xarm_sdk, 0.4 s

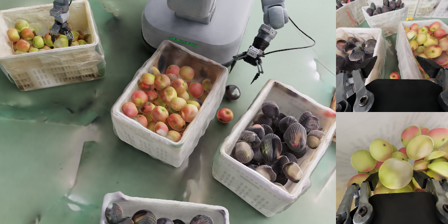R 253 -625 149, 39 -3 -92, 11 -99 8, 84. L 303 329 381, 78 -21 -59, -26 -96 -1, 101. Camera 1193 262 1496, -48 -13 -86, -33 94 4
right.set_servo_cartesian([252.5, -625.1, 148.7, 174.8, -22.2, 8.5])
right.set_gripper_position(701)
left.set_servo_cartesian([302.9, 329.0, 380.9, -179.4, -54.1, -15.8])
left.set_gripper_position(850)

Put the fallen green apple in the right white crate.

right.set_servo_cartesian([252.5, -625.9, 147.2, 174.8, -22.2, 8.4])
right.set_gripper_position(359)
